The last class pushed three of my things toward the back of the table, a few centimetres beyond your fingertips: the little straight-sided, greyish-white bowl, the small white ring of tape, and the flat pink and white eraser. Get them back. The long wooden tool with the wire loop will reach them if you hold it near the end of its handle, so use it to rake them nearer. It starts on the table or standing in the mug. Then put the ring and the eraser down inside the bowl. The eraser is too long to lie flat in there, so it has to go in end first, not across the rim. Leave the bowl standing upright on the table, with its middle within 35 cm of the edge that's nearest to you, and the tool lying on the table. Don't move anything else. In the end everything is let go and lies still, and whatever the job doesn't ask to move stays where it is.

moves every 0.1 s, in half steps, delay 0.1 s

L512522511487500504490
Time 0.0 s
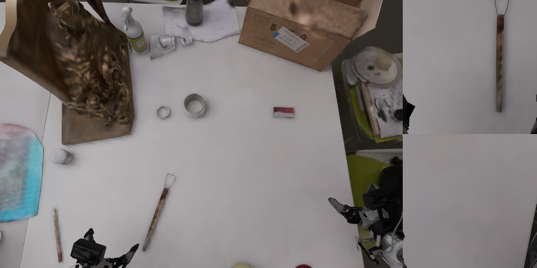C576 R608687260475557578596502529121e636664133 L439684231520560578596502473120e448670111

L526544521471502508489
L537546530469506508483
L534544531470504510488
L536546530467504509483e440494577
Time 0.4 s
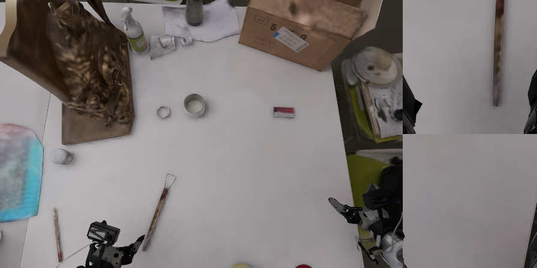C576 R608687260475557578596502529121e636664133 L442691233517573567596502473107e443672118

L536546532469506508488e431486584
L530550528468506511483
L532550527466504512488
L534546531468504511483e433458603
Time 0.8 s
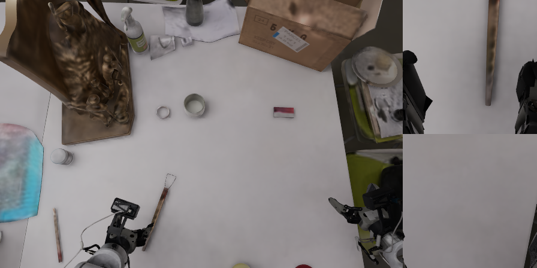C576 R608687260475557578596502529121e636664133 L449703239512589544596501471083e432670137

L529546530468504511488
L522550526467504513483
L526548527468504513488e468434618
L509526520482504510493e479450577
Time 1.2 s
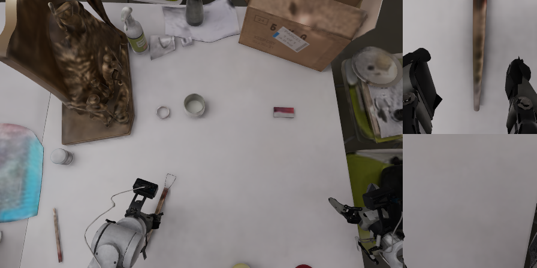C576 R608687260475557578596502529121e636664133 L457714244508598520595499469063e422661158

L502522518486504509488
L509530514483502506489
L517532513483502506493e519478557
L508518510491500505500e503474541
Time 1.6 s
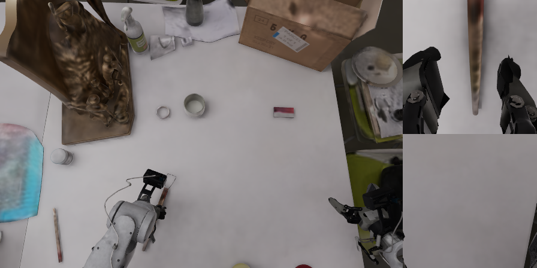C576 R608687260475557578596502529121e636664133 L459720247503600508594500467049e422655171

L503514508495500504500
L499518504492500503500
L503518503492500503500
L505514503e499478523
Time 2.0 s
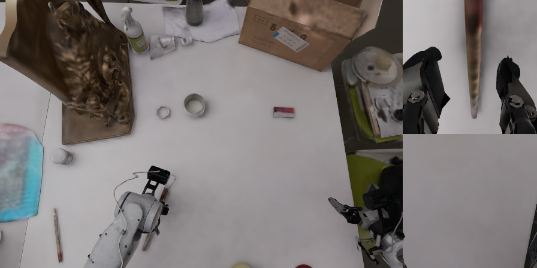C576 R608687260475557578596502529121e636664133 L460723248501600503594500467048e424652177

L505512503496502501500e493472523
L493508504
L497508503
L500512500
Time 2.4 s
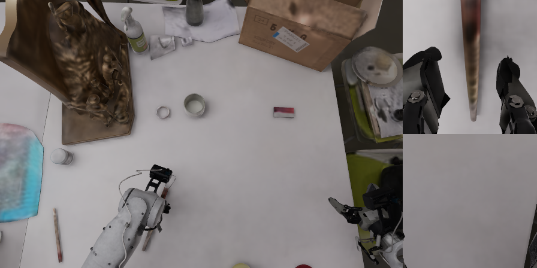C576 R608687260475557578596502529121e636664133 L461725249500600501594500467048e424649181

L500514500e494482513
L499510498e491474516
L492502501
L494500502
